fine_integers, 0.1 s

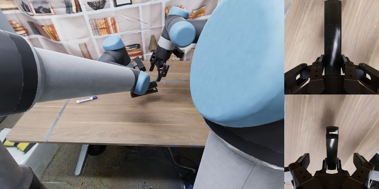R 578 -30 201, -10 29 -95, -94 -34 0, 85. L 545 58 128, 10 -29 -95, -94 -34 0, 31. Camera 28 17 633, 69 2 -73, 2 -100 -1
57798,-3021,20116,-24080,16877,3747,8490,54472,5832,12845,24073,-16886,3775,3148

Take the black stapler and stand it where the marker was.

57711,-2930,19427,-24080,16871,3751,7200,54479,5823,12864,24069,-16889,3796,5
